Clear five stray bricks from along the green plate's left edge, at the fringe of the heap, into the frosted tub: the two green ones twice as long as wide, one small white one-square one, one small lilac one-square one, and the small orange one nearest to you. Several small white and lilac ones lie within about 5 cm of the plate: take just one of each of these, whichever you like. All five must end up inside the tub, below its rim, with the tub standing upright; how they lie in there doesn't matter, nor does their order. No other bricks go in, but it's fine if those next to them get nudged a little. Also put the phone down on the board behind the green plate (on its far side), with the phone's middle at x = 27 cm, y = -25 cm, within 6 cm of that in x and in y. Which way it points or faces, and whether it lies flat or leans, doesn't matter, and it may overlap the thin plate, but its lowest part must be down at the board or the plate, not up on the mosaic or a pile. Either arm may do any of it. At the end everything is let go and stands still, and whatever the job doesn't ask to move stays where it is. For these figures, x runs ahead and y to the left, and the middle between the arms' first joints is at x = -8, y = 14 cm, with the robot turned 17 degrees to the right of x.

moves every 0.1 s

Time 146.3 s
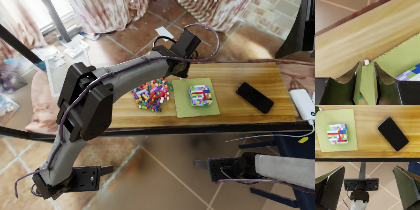C568 R587562311498588548600500504087 L532629343537573558591485461020

L502505502
L502502501
L502499501
L502499500
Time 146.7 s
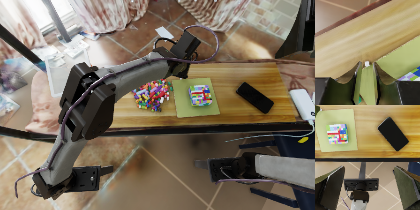C568 R587562311498588548600500504087 L533630343537573558591485461020

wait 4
L501505499499500501500
L501509497
L501512497498500502500
L501509497
L500508498
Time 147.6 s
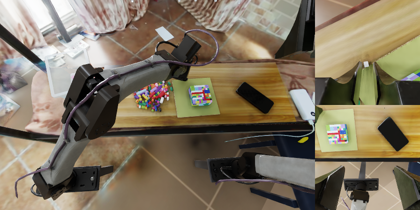C568 R587562311498588548600500504087 L533634342536574557591486461020

L499506499499500501500
L499507499
L498509498499500502500
L498508498
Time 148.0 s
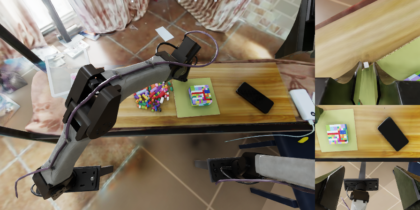C568 R587562311498588548600500504087 L533635342535574557591486461020

L498506498
L499504499
L498503499
L498503499
L498502499
L498502499
L498502499
L498502499
L498502499
L498503499
L499502499
L498502499
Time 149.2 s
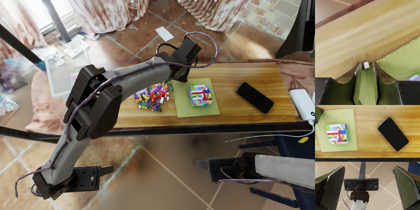C568 R587562311498588548600500504087 L533636342535575557591487461020

L498502499499500501480
L499502499499500501480
L498503499499500501491
L498503499499500501494
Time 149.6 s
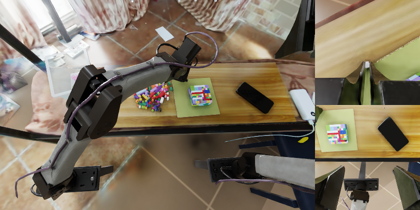C568 R587562311498588548600500504087 L533636342535575557591487461007

L498503499499500501494
L497503499499500501494
L499488501501500499494
L501473502503500497494
L502454503505500494494
L503435505508500492494
L485423498505497495494
L485427498504497495494
L468427492500495499494
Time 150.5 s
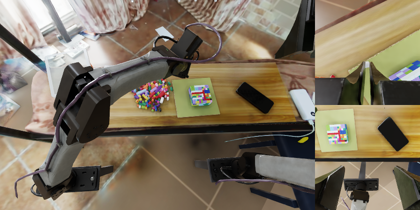C568 R587562311498588548600500504087 L532624341537572559591485461007

L461441489497494502494
L450454486494493505494
L445460486494492506494
L455466489495493505494
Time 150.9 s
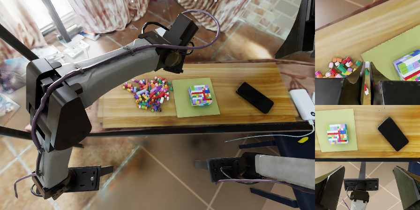C568 R587562311498588548600500504087 L522615338531576557593487467007

L456467489497494503494
L455467488498494502494
L448466486499493501494
L458464491500494500494
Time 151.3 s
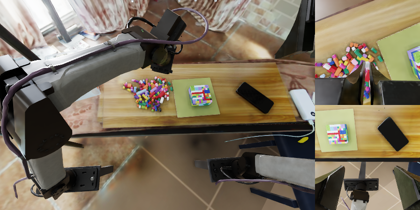C568 R587562311498588548600500504087 L510613335524580555596490472007

L459464493502494499494
L458468493502494499494
L450473489500493500494
L460472495502494499494
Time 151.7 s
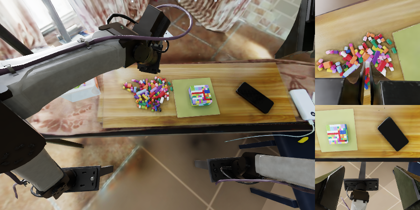C568 R587562311498588548600500504087 L498610332519581555597491478007

L460470495503495498494
L458473492502495499494
L452475491502495499494
L463474495503497498494
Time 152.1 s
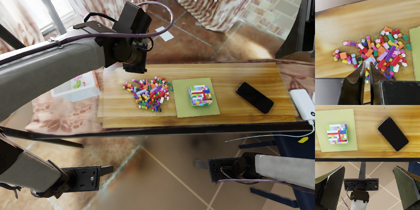C568 R587562311498588548600500504087 L485609331514582556599492486007

L463474495503497499494
L463475493502498499494
L456477491502498499494
L463478492
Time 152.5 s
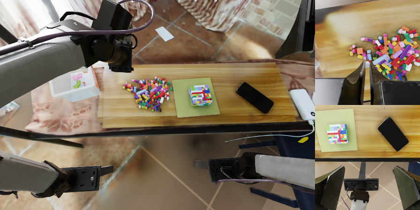C568 R587562311498588548600500504087 L475607330510582556599493492007

L463477491502500499494
L464478490501500499494
L458480488500500499494
L466481489
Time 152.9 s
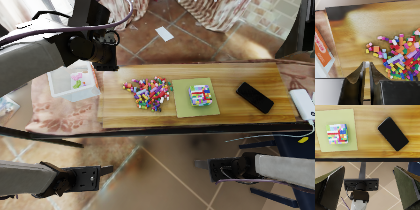C568 R587562311498588548600500504087 L463606330506582557600494497007

L465481487500501499494
L465483486500501500494
L459484484499500500494
L466484486
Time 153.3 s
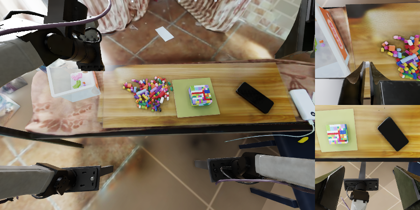C568 R587562311498588548600500504087 L449604329502582557600495504007

L467483486499501499494
L466484485499502499494
L460485484499501499494
L467485485
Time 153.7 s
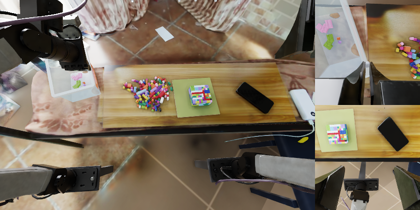C568 R587562311498588548600500504087 L436603328498583556599496509007

L470486485499502500494
L469489485499502500494
L463491485499500500494
L470490486
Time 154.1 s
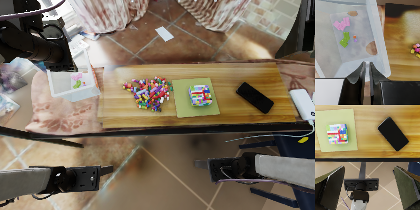C568 R587562311498588548600500504087 L424604327494584554599498515007

L478501489497502499494
L485512492495505498494
L485524494492505497494
L489535498491504497494
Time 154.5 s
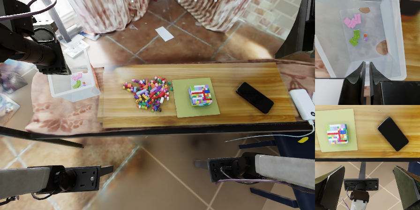C568 R587562311498588548600500504087 L418607325493586551599499516007

L496541501491504497494
L503538504494505497494
L504525506497505497494
L505518508500504498494
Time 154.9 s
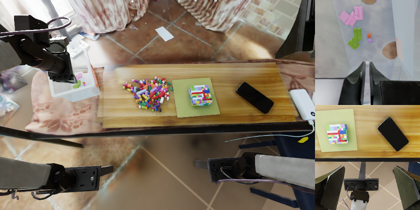C568 R587562311498588548600500504087 L416623325493591540599500516007

L505514508501504499494
L505514507501503499494
L505514505
L505511504500502499494
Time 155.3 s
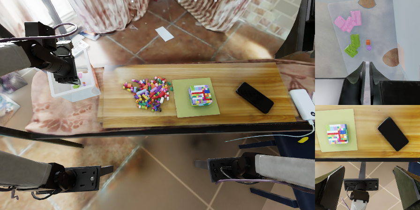C568 R587562311498588548600500504087 L416629327494592539599500516007

L504508503
L504506503
L504505502500502500494
L504505502
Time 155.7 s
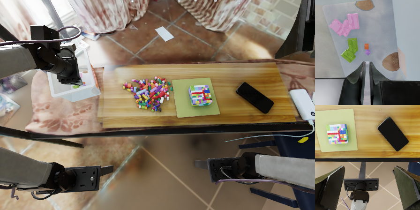C568 R587562311498588548600500504087 L417632328494592539599500515007

L504506501
L502503500
hold
L501498500
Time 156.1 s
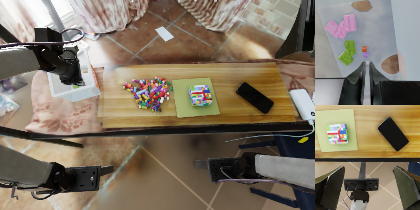C568 R587562311498588548600500504087 L417634328494592539599500514007

L501498499
L501498499
L501498499
L501498499
L501498499
L501498499
L501498498
L501498499
L500498498
L501498498
L501498499
L500498498499500500522
L500498498499500500522
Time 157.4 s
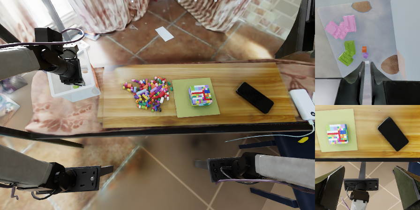C568 R587562311498588548600500504087 L417634329494592540599500514018

L500498498499500500518
L500498499
L501498499
L501498499
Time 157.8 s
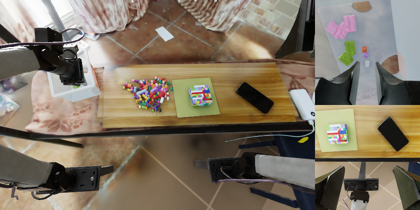C568 R587562311498588548600500504087 L417634329494592540599500514027

L501498499
L500489498500500500500
L500480497502500500500
L501460494504500500500
L501439493507500501500
L502418490512500501500
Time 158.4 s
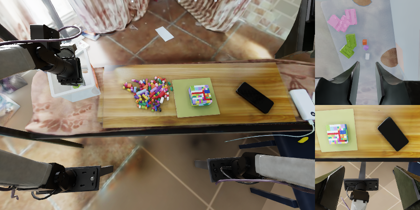C568 R587562311498588548600500504087 L418627326494591541599500514027

L502407490515500501500
L512417488513502501500
L521432487510504501500
L534458489505511500500
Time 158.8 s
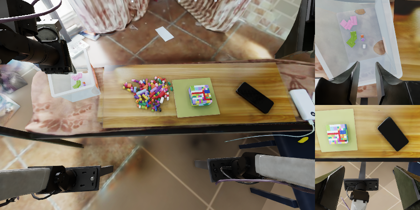C568 R587562311498588548600500504087 L421606326494584553599500511027

L540474491502516499500
L530482494501513499500
L532483498502515499500
L537485501503517499500
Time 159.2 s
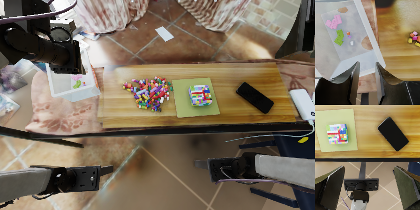C568 R587562311498588548600500504087 L433603324500585553600501498027

L541486502503519499500
L546490503503520498500
L546492504502520498500
L544493505502520497500
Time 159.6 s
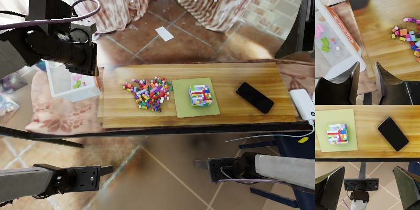C568 R587562311498588548600500504087 L446604323509585552598502480027

L546493507503521497500
L547492507503521497500
L547492508504521496500
L549492509504521496500
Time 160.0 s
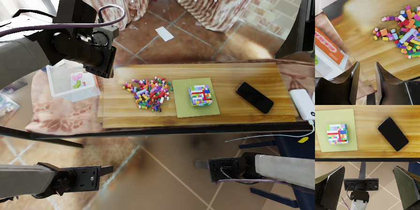C568 R587562311498588548600500504087 L459606324518586548593502462027

L549493509505521496500
L548492510505521495500
L550493510505521495500
L551493510505521495500
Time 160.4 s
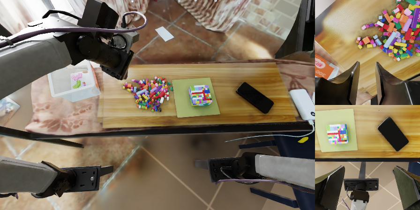C568 R587562311498588548600500504087 L472608325526586543584501446027

L550493510505521495500
L551495509504522495500
L551496509504522494500
L550497509504521494500
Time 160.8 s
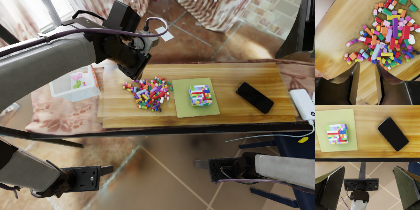C568 R587562311498588548600500504087 L484611326533586539575501434027

L551498506503522495500
L552497506503523495500
L551497506503522495500
L549500502502523495500
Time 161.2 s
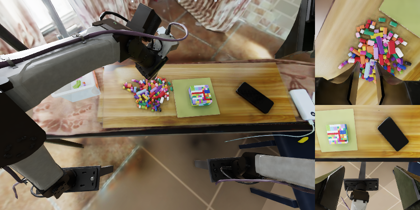C568 R587562311498588548600500504087 L499614329541585533561502421027

L547503500500525496500
L538502498500522497500
L536507496499518498500
L533511492498515499500
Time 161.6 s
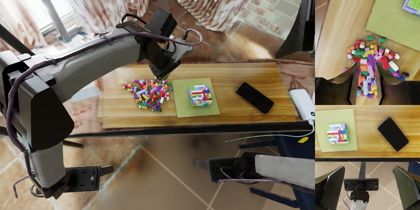C568 R587562311498588548600500504087 L512618330547584526545502411027

L530509494498512498500
L523513492498508499500
L515514492498505499500
L512512495499504499500
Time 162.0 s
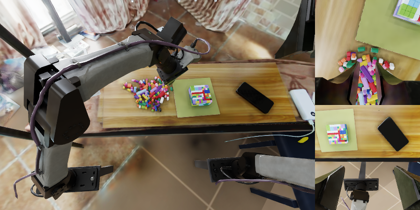C568 R587562311498588548600500504087 L518623328547585522540502408027

L512512497500503499500
L511513498
L509512499
L507511500
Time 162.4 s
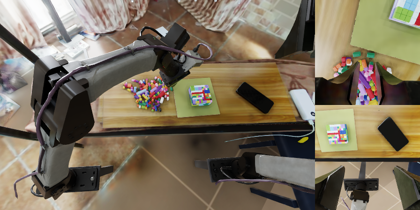C568 R587562311498588548600500504087 L521627327548585521538502407027

L506511501500500499500
L506512501
L506512500
L506509500500500500500
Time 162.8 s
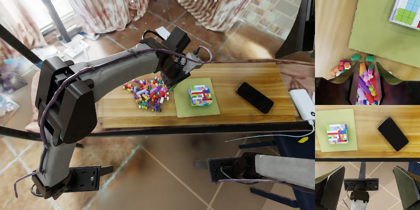C568 R587562311498588548600500504087 L522629327547586521537502407027

L504506500
L503504500
L503502501
L503502501
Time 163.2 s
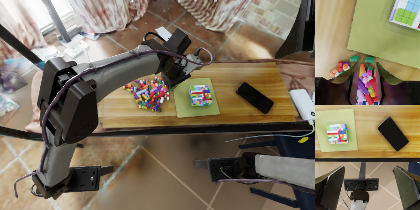C568 R587562311498588548600500504087 L522630327547586521537502407027

L503501501
L503501501
L503501501
L503502501
L503501501
L503501501
L502501500
L502501500
L502501500
L502507499498500500500
L501511499
L501513498497500501500
L501511498
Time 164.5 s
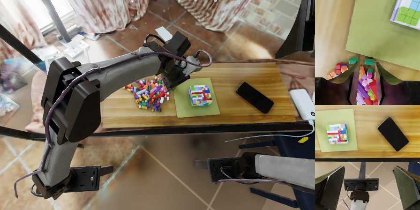C568 R587562311498588548600500504087 L522633327546587520538502407027

L501509498
L501507498498500500500
L500509498
L500511497497500501500
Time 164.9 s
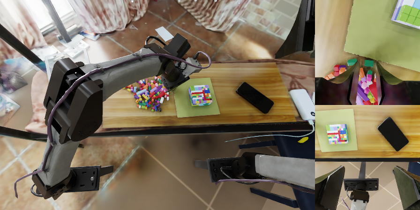C568 R587562311498588548600500504087 L522635327545587519538501407027

L500509497
L500506498
L501502498
L501501498
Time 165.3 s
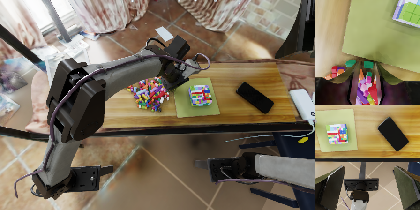C568 R587562311498588548600500504087 L521637327544588519538500408027

L501501499
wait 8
L501500499499501499473
L501500498499501500473
L500500499500501500486
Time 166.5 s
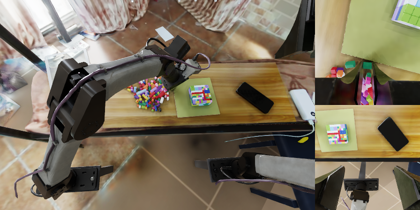C568 R587562311498588548600500504087 L522637326545588518538500408014

L499500499500500500487
L499500499500500500487
L501486501502501498490
L503471503504501496490
L504452504507501493490
L506433506510501490490
L488421500508493492490
L488427499507493493490
L470430492503487497490
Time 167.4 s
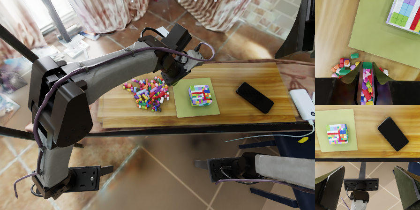C568 R587562311498588548600500504087 L522625327549584523540501408014

L460448490499485501490
L447462487496482505490
L443464490495481506490
L455469494498486505490
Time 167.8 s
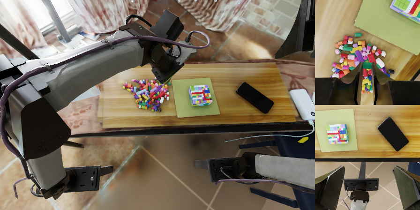C568 R587562311498588548600500504087 L512614324544586526553498415014

L456469494500485503490
L453471493502484502490
L447471492502482501490
L444468497504481500490
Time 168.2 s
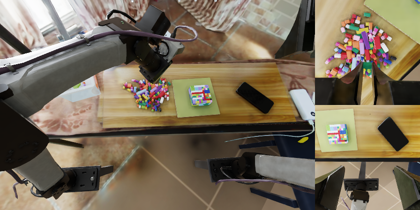C568 R587562311498588548600500504087 L502612321539588527563496422014

L443469501505481499490
L444473501506481499490
L459477501506486500490
L461479503506486500490
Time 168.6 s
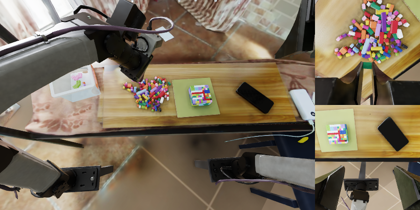C568 R587562311498588548600500504087 L486608321533588534576496435014

L459479504507485499490
L450481502507483499490
L458479505508486499490
L460476507509486499490
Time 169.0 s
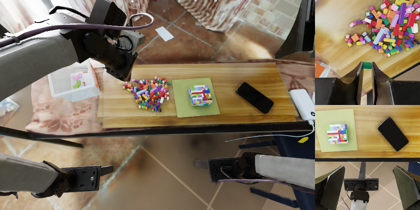C568 R587562311498588548600500504087 L475608320528589537584496445014

L459478506509486499490
L451481503508484499490
L459481503508487499490
L459480505508486500490
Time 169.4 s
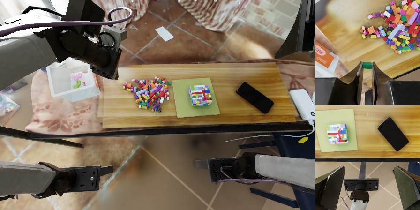C568 R587562311498588548600500504087 L462606322523588542591496458014

L459481504508486500490
L452482502507484500490
L459482501507487500490
L459481502508487501490
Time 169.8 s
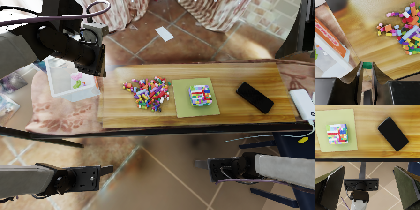C568 R587562311498588548600500504087 L451604323518587545595495471014

L458483500507486501490
L451484499507484501490
L459484499507487501490
L459484499507487502490
